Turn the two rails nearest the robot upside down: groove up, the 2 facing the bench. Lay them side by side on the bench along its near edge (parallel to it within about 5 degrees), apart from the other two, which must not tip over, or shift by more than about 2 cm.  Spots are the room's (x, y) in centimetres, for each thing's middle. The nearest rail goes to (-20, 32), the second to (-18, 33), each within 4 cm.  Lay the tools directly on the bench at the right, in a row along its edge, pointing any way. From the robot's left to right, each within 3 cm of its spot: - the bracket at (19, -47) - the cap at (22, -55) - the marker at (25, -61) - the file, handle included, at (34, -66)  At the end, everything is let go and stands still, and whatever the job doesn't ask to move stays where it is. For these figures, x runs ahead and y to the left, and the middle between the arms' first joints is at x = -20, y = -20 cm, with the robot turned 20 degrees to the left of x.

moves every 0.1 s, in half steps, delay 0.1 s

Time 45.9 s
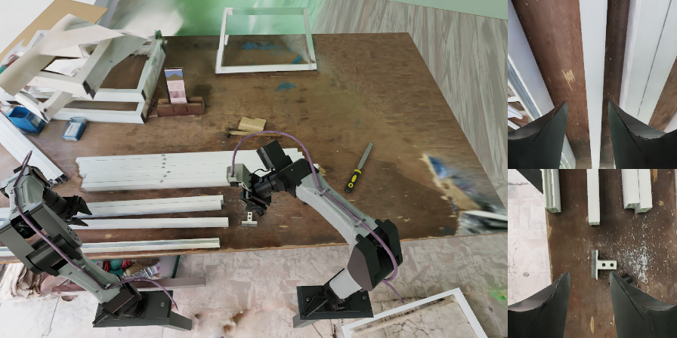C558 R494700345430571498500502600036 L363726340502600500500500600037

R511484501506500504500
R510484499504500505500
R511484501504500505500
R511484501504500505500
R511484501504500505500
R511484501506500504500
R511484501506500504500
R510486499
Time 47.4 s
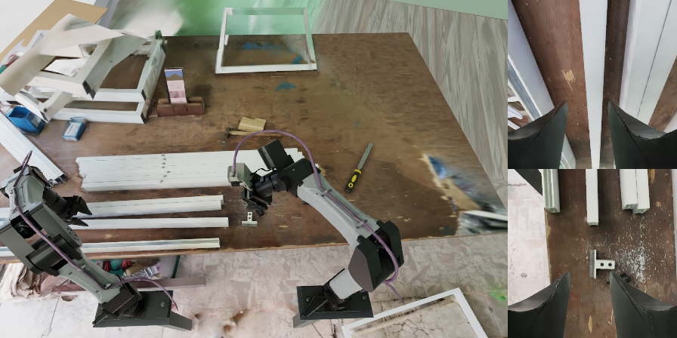C558 R495699346429570499500501600036 L363726340502600500500500600037

R505498496
R503504497
R503508497
R503508497
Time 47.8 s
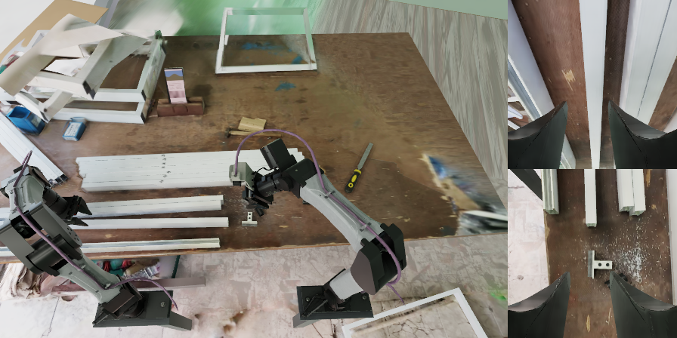C558 R495697346428569500499499600036 L363726340502600500500500600037

R503508497 L499514503
R503508497 L496526506500498500500
R503508497 L499544503
R503508497 L504556499
R503508497 L505554496
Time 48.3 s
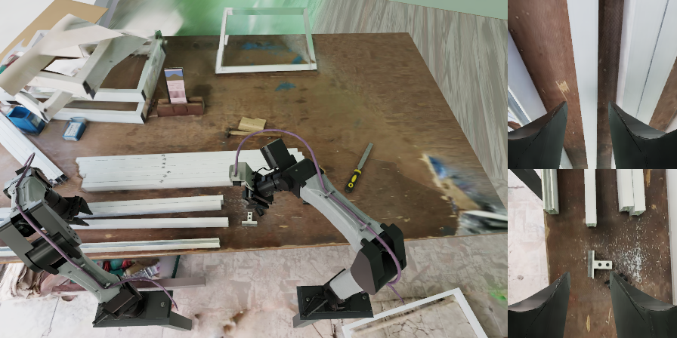C558 R495697346428569500499499600036 L361730341501600502499498600037

R503508497 L506546494
R502506499 L506534494
L506528494
L505518496
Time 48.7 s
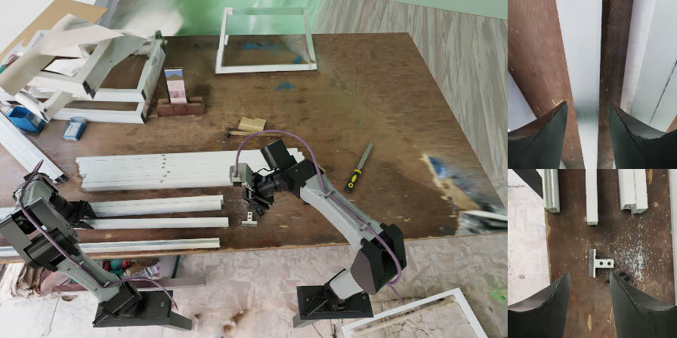C558 R496698345428569500499500600036 L362738341501600501499499600037

L505510496
L503504497499498498462
L503502497500498500462
L503502497500498500482
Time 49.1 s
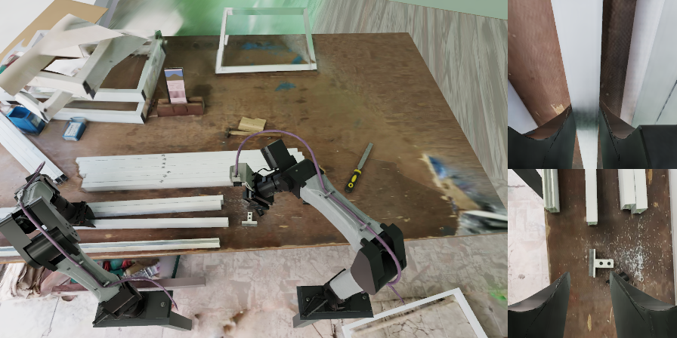C558 R496698345428569500499500600036 L362739341502600501499499600019

L502502495499498498482
L503502497499498498482
L503492497
L502482495
L503460497
L500438500
R484500495516502499540 L496396506
R468498492531504498540 L490362514510498505490
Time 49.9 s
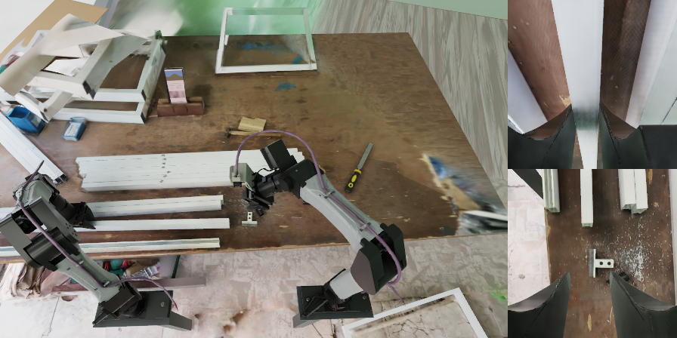C558 R496698345428569500499500600036 L363737339504600497499503600019

R453496486549506494533 L498342526514502510490
R445494483558512491512 L511334532517504513490
R447500488563518487506 L554360541517508513490
R452504495565522486500 L587392544517512511490
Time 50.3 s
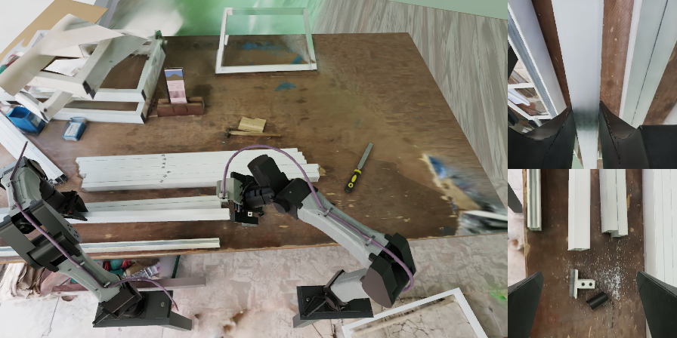C558 R485696342426565517496471596086 L366717340506600494501506600019

R457504504569526487500 L613428546513514508490
R460502507571528486500 L622448543513514506490
R463496508574528487500 L624460542513512506490
R461496511576528487500 L628466535510510503490
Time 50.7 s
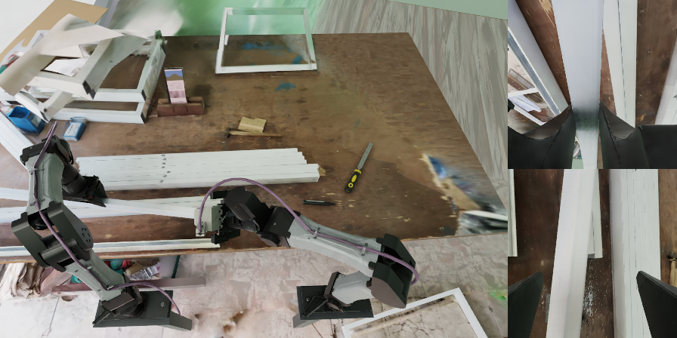C558 R473695338427554541499440580086 L385710348503600497514503599019

R460512514576528482500 L629472530509508501490
R461522511575528479500 L629476530509508501490
R460526512576526476500 L627476531508508499490
R458526512576526476500 L626476535508508499490
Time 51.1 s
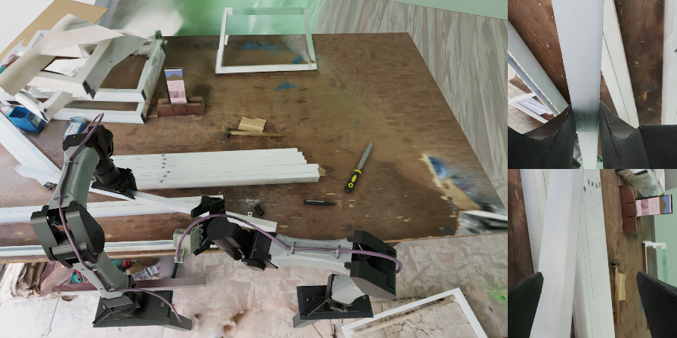C558 R461692337429532563506414550086 L407709354501600497525502597019

R453540522576526474500 L610476538508506499490
R448556528573524471500 L598476540506504500490
R458564531554522467500 L557478525
R464554529538516470500 L525476517508494497490
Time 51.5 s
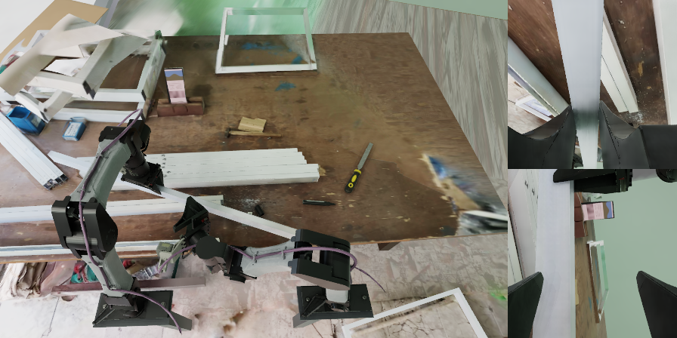C558 R452694340434507575510402518086 L425709359501600498532502595019

R469518526525512485500 L503474509508494497490
R472502524516510497500 L499474509508494497490
R483502518508508499500 L499472509508496497490
R491504516504508501500 L499474509508496497490
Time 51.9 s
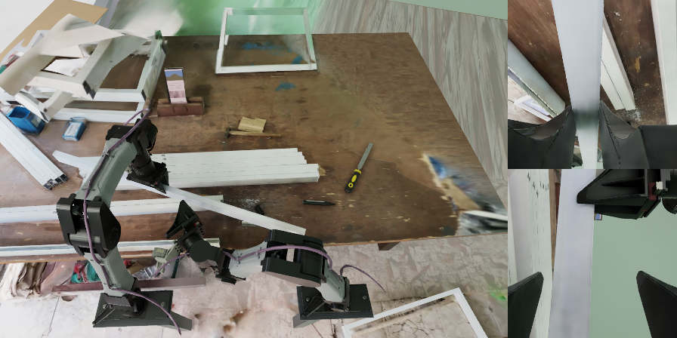C558 R446702342437503577497400501086 L429709360500600497532502595019

R493500511503508503500 L497474510508498497490
R492498509501508504500 L496474508508498497490
R494500508501508504500 L498474507508498497490
R494500508499508504500 L498474507508498497490
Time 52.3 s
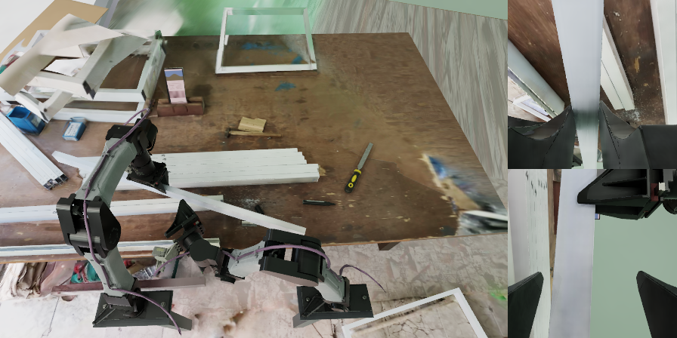C558 R446702343437502578496400500086 L429709360500600497531502595019

R494502508499508503500 L498474507508498497490
R494502508499508503500 L498474507508498497490
R494500508499508504500 L498474507508498497490
R494500508499506504500 L498476507508498497490
R494500508499508504500 L497482503
R494500508499508504500 L498486501
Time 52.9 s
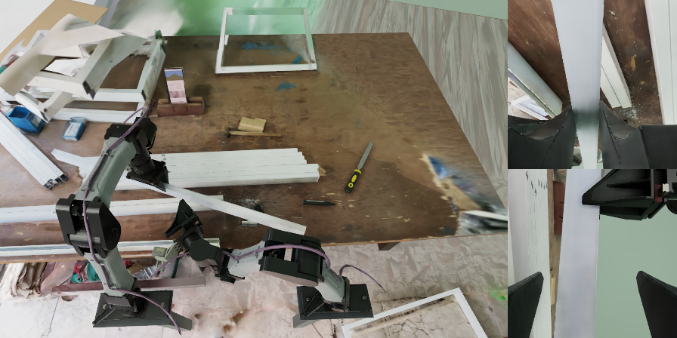C558 R446702343437502578496400500086 L429708361501600499531501595019

R494500508499506504500 L498486501
R494500508499508504500 L498486501
R494500508499508504500 L498486501
R494500508499508504500 L498486501
R494500508499506504500 L498486501
R494500508499508504500 L498486501
R498502505499506503500 L497488499
R498504505501506502500 L499490498
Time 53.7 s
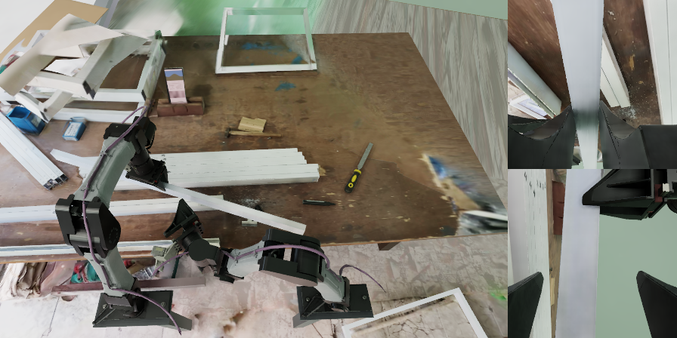C558 R446702343438502578497400500086 L428707361501600500531500595019

R498504505 L501490497
R498504505 L501490497
R498502505 L501490497
R498502505 L501490497
R499502504 L501492497
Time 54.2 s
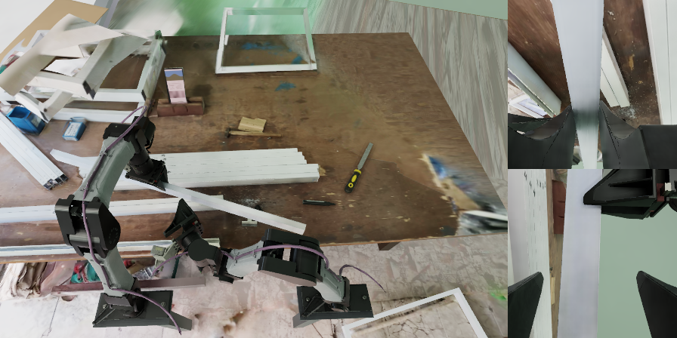C558 R445702343438502579497400500086 L428707361501600500531500595019

L499492498
L500496500
hold
hold
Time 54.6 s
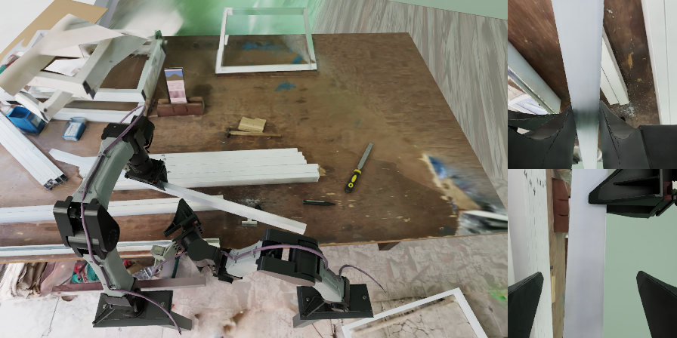C558 R445702344439502579497400500086 L428706361501600501531499595019

hold
hold
hold
hold
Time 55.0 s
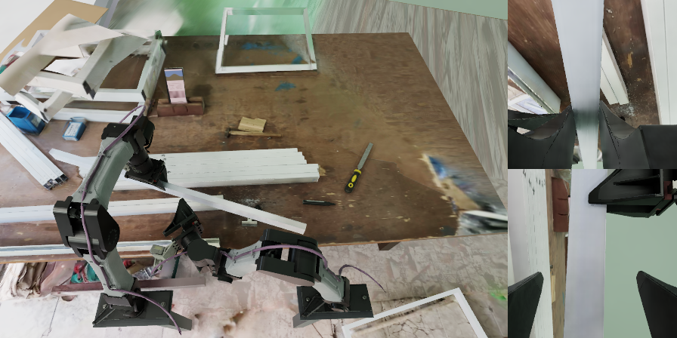C558 R445702344440501580497400500086 L429706361501600501531498595019

R493498530501500502500
R486498558501500504500
R477498580502498506500
R466500581501494504500
R460500556503492501500
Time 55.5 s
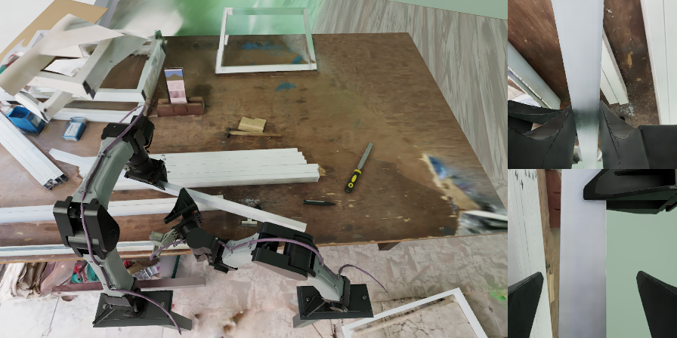C558 R445702355443499582500400499086 L428706361502600501531498595019

R461500534501490497500
R467504520499490496500
R470504517499490496500
R480504511499492498500
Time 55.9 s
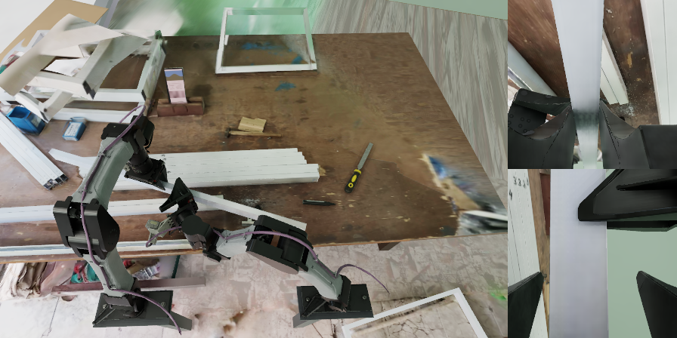C558 R440701362443498582501400498086 L428706361502600501531498595019

R487506505499494498500
R490508497499494496460
R490506497499494496460
R490506497499494498460
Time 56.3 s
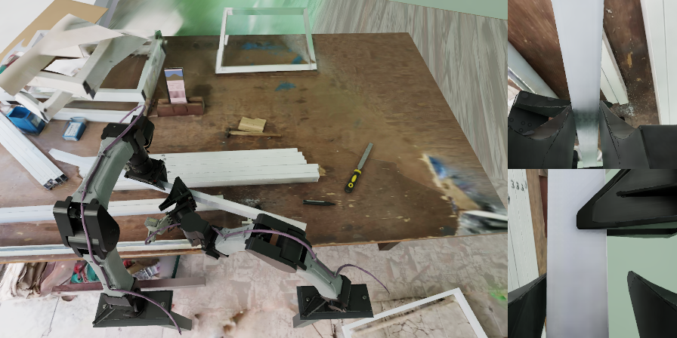C558 R439702363442498582501400498058 L429706361502600501531498595019

R492496494500494500460
R492494494500494500460
R492494494500494500460
R492492494500494500460
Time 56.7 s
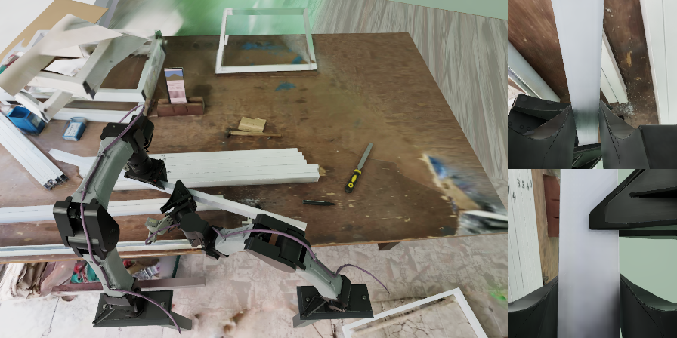C558 R439703364442499582500400499043 L429706361502600501530498595019

R492492494501494502490 L499502498500500500525
R492492494501494502490 L499502498500500500525
R492492494500494500490 L499502498500500500521
R492486494501494502490 L497502497
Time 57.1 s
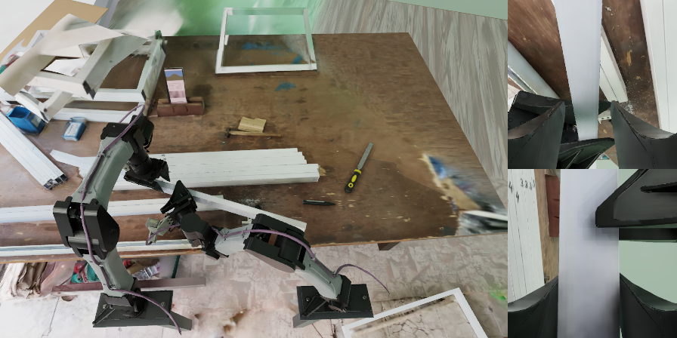C558 R439704364442500582499400499043 L429705361503600501530498595042

R492478494501494504490 L497502497
R494476496502494506490 L497502497
R494476496502494506490 L495504498
R494478496494494508490 L475496502505500502540
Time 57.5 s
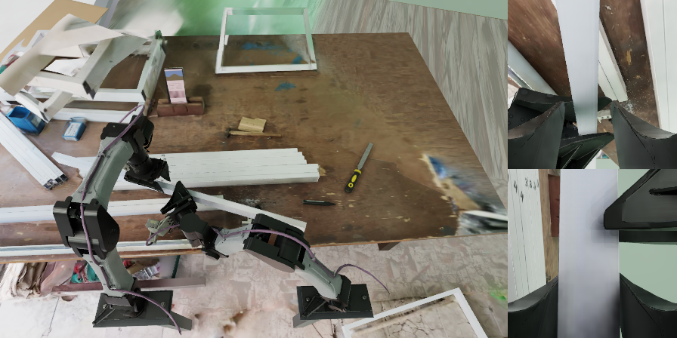C558 R439705364442501581498400500043 L429705361503600501530498595043

R494478496486494509490 L458488506509500501540
R494476496466496518490 L447476505522502497526
R494458496451498529490 L450470502532504493505
R492426494443500545490 L457470485533506491500
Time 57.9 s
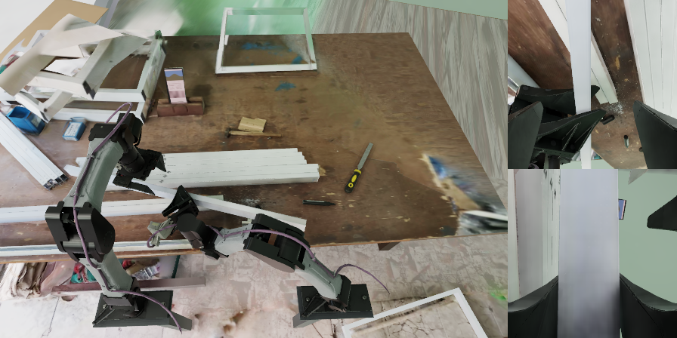C558 R439714363443516580491401513043 L423702364505599511527488596085

R494410494442500547490 L464476476531508492500
R491418492439500550490 L469490472530510490500
R488420489435500552490 L474498469528510490500
R485416488435502552490 L483510468528510488500
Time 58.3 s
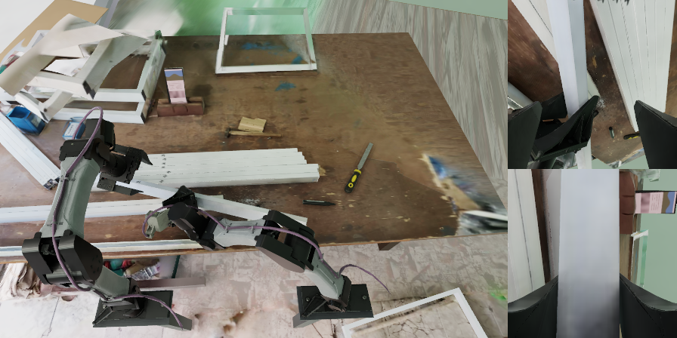C558 R440715364444537574500411545043 L416694362509593535525464590086

R483414487435502552490 L490520470530510488500
R480412484435502552490 L499530471530510488500
R479410482435502552490 L504536469528508488500
R479406482435502552490 L513538470529508486500
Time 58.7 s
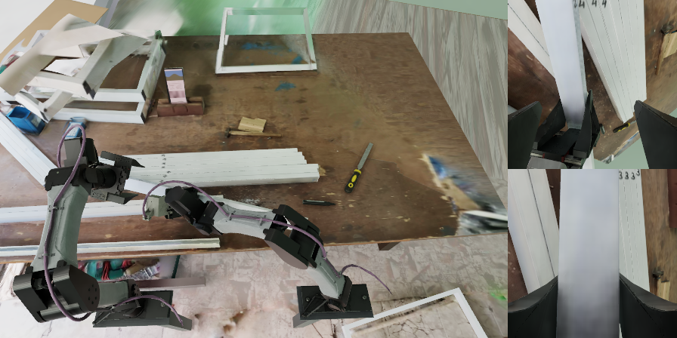C558 R440717363442555560512433573043 L412694360514582555523443579086

R476402481433502552490 L517538469529508486500
R474400479433502552490 L525540468529508486500
R471406478433502550490 L531542466528508484500
R472418474431500547490 L535544467528506482500
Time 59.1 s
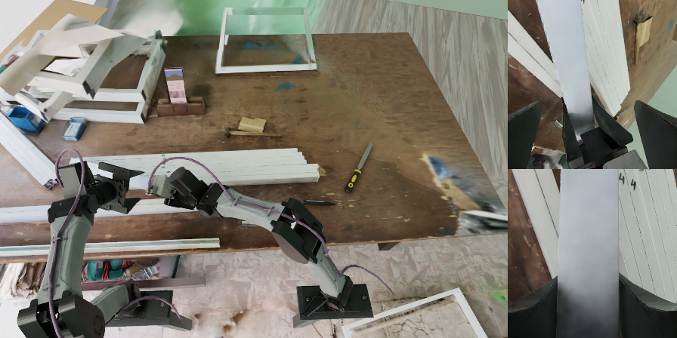C558 R441715363437565543524463590043 L414696357519566573522425562086

R473432471431498545490 L540546467527504480500
R474448469428496542490 L544546468527502480500
R478460465426496536490 L546548467525502479500
R480464465429494533490 L545548472521502480500
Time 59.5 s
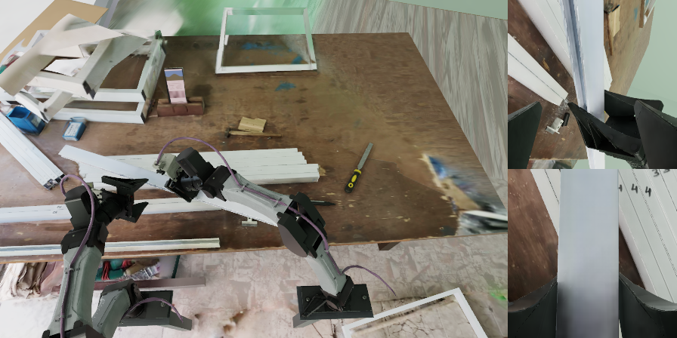C558 R440710363427564525532499595043 L419698353524545586518411542086

R480458465436494530490 L544550474517504482500
R480452467456494526490 L530544483504502486500
R483448468473492520490 L517540488494502489500
R484446472485492518490 L509532495492500494500
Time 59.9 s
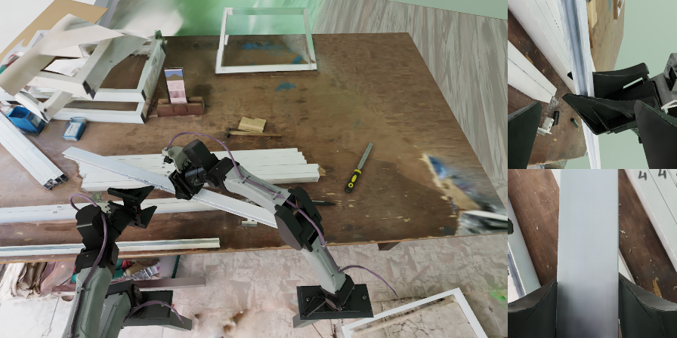C558 R439712361422562509533527590043 L424700350527531591512405529086

R486450477493492515490 L507532496492502496500
R488454483494494513490 L507532496492502496500
R489456485496494512490 L507532496493502498500
R489454485498494511490 L507534496491502499500
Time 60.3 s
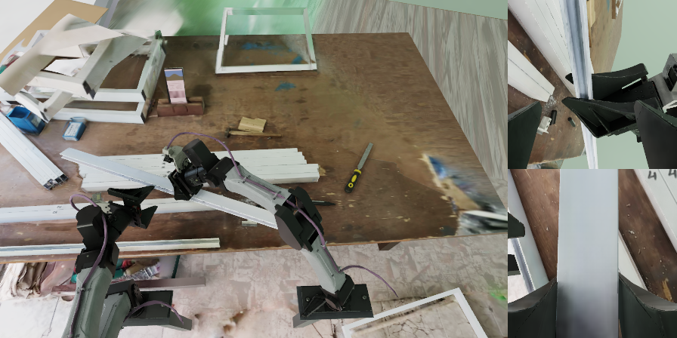C558 R438712360421561507532531589043 L424700350527531591511405529086

R489456485498494511490 L507534496491502499500
R489456485498494511490 L507534496491502499500
R489456485498492511490 L507532496491502499500
R489456485498492511490 L507532496491502499500
R489456485498494511490 L507532496493502498500
R490458484498494511490 L507532496491502499500
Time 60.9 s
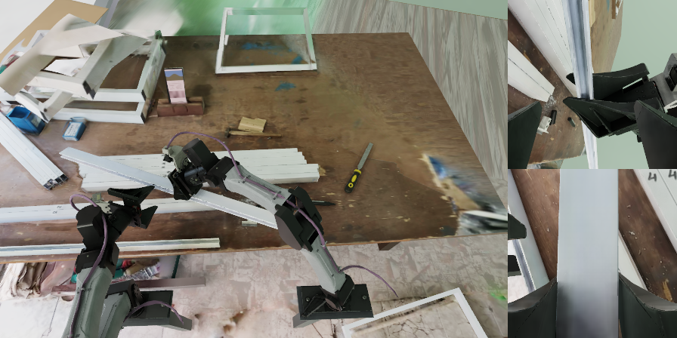C558 R438711360421561507532531589043 L424700350527531591511405529086

R490460484498494511490 L507534496491502499500
R490458484498494511490 L507532496491502499500
R490460484498494511490 L507532496491502499500
R490460484498494511490 L507532496491502499500
R490460484498494511490 L507532496491502499500
R490460484498494511490 L507532496491502499500
R490460484498494511490 L505528496493500498500
R493462486497494510490 L503520497
R496464489499494509490 L500510500
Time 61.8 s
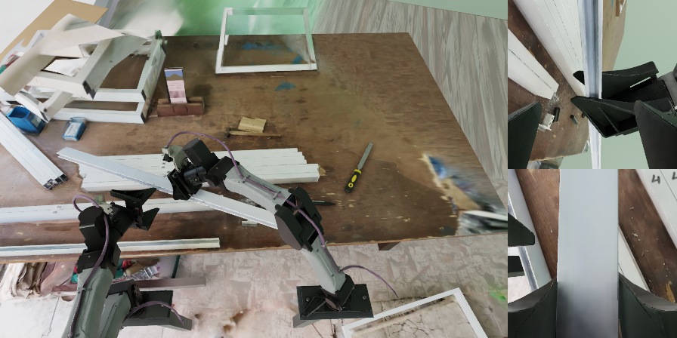C558 R438711360420560506531533589043 L425702349529532590511405530086

R496466493502496506490 L499506503
R497468497502498506490 L497504503
R497468499504498505490 L496506501
R499472496 L496506501
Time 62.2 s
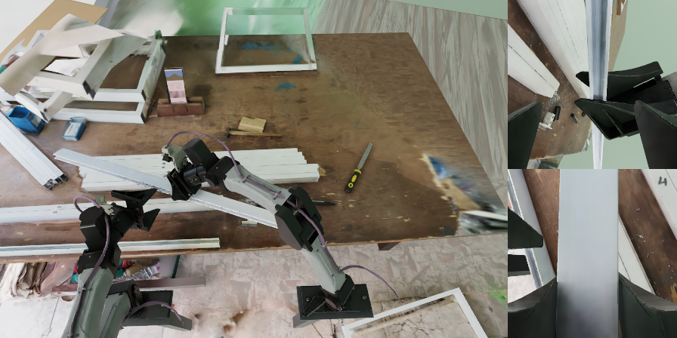C558 R437710359419559503529535589043 L425703349529533590510405531086

R499472496 L496506501
R499472498 L497504503
R499472498 L497504503
R499482498501500504490 L497502516500500500488
R499492498501500502490 L498500530497502499488
R499492498 L502504544497502497492
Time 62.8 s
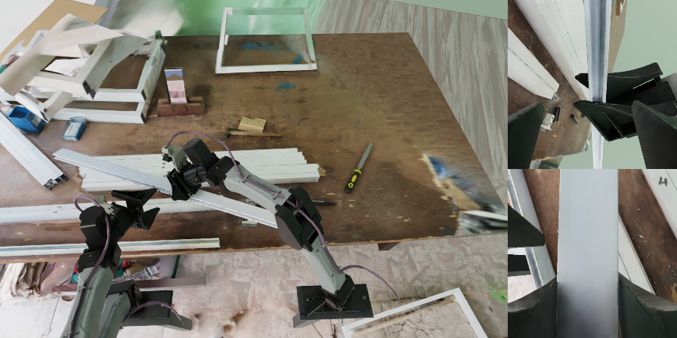C558 R437710359419559503529535589043 L425704350529533590510406532078

R501494497 L507492552499504496500
R501494497 L509480552
R501492497 L505476547506500500500
R501494497 L503480541508498499500
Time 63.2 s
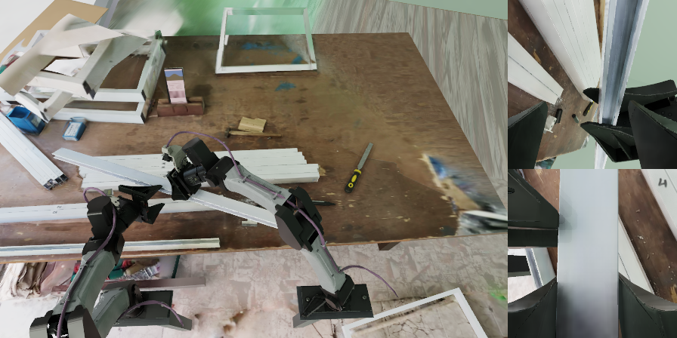C558 R437710359419559504529535589043 L427708356533537587509407536075

R501494497 L500482536506496500500
R501494497 L497482528504496501500
R501494497 L493476523507494502500
R501494497 L493472522510494503500
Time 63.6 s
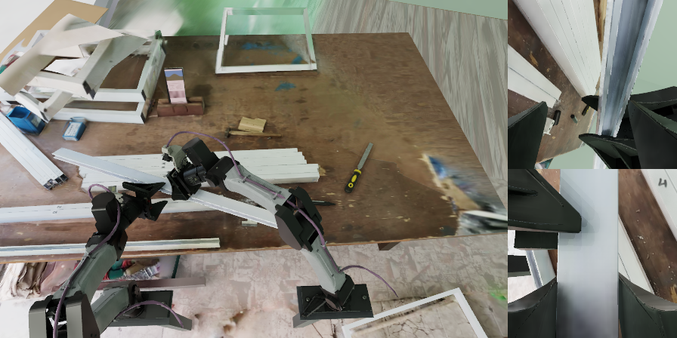C558 R437710359419559504529535589043 L429709359535537586508407536075

R501494497 L492472520508496504500
R501494497 L493476517507496502500
R501494497 L493476517507496502500
R501494497 L493476515507496502500
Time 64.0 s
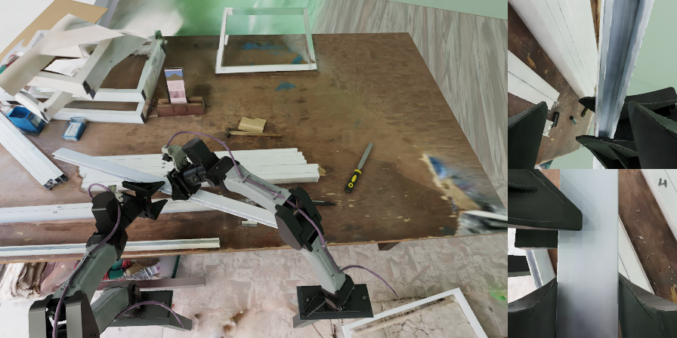C558 R437709359419559504529535589043 L428708359534536587508407536075

R501494497 L493478515505496502500
R501494497 L493476515505496502500
R501494497 L493476515507496502500
R501494497 L493476515507496502500
R501494497 L493478515507496502500
R501496497 L493478515507496502500
R501494497 L493478515507496502500
R501496497 L493478515505496502500
R502496499 L493478515505496502500
R502496499 L494480515505496502500
R502496499 L494484513
R501496497 L495484510
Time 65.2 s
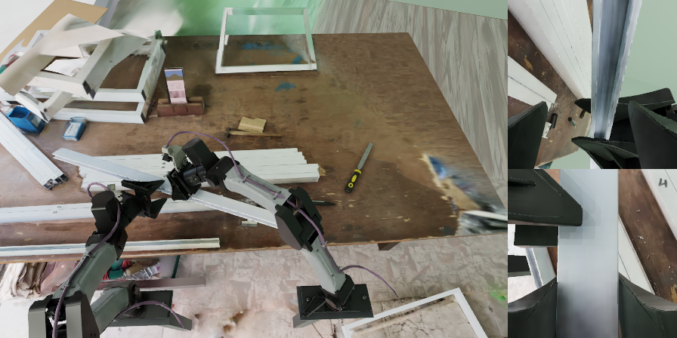C558 R437709359419559503529535589043 L428707360533535587508407535075

R501496497 L495486510
R501496497 L495484510
R502496499 L495484510
R502496499 L495484510
R502494499 L495484510
R501494497 L495484510
R501494497 L497488510
R502494499 L498494505
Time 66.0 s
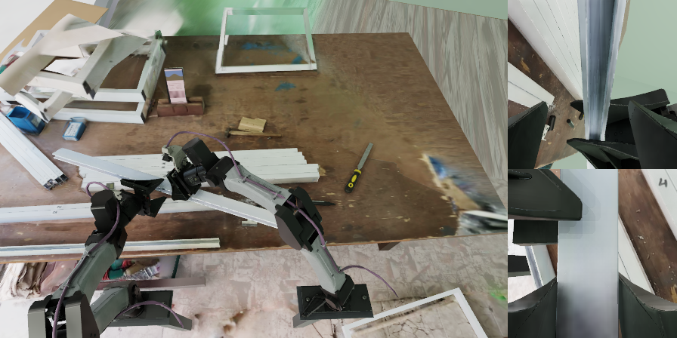C558 R437710359419559503529535589043 L428706361533534588508406534075

R502494499
R502496499
R501494497
R501494497 L501500502500500500460
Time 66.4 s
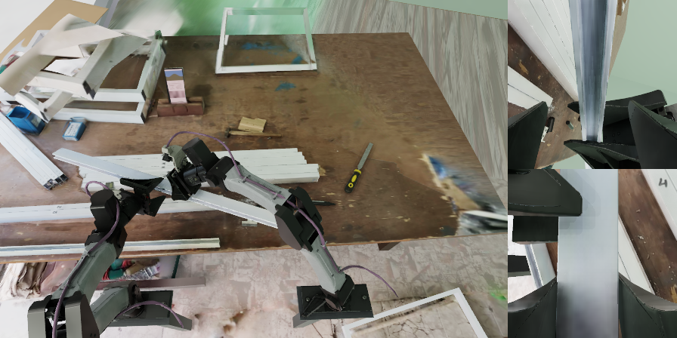C558 R437710359419559503529535589043 L428705361532534588508406533075

R501494497 L501500502500500500460
R502494499 L500500500500500500460
R502494499 L500500500500500500464
R502494499 L500500500500500500473
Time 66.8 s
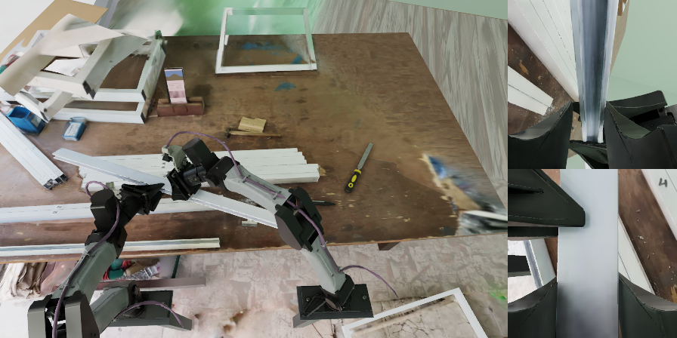C558 R437710359419559503529535589043 L428705361532534588508406533023

R500492500 L499504498500500500482
R500492500 L499504498500500500482
R500492500 L499504498500500500482
R500492500500500500523 L499504498
R500492500500500500523 L499504498
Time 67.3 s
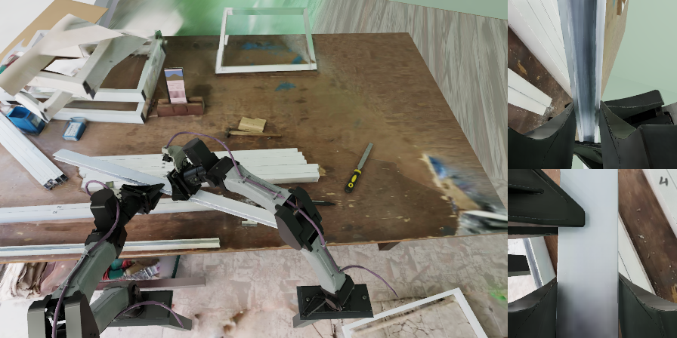C558 R437710359419559503529535589043 L428705361532534588509406533019

R500492500501500502520 L499504498
R501506502
R501524504498502494500 L503500497
R501532502497502492500 L503500497
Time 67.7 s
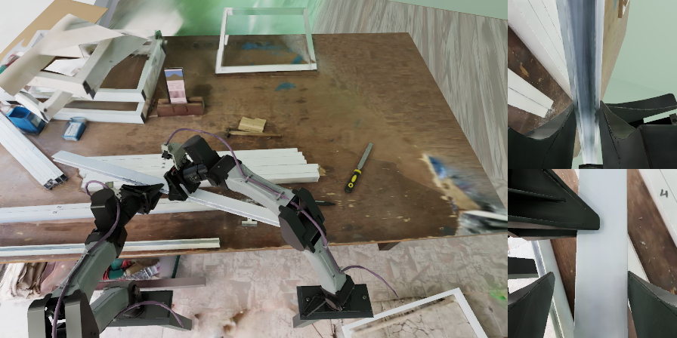C558 R437705358417556504527534590065 L427706362531535589509406534019

R501532502497502492500 L503500497
R510522505497502492522 L503500497
R520512508497502492522 L503500497
R537492509497502492512 L503500497
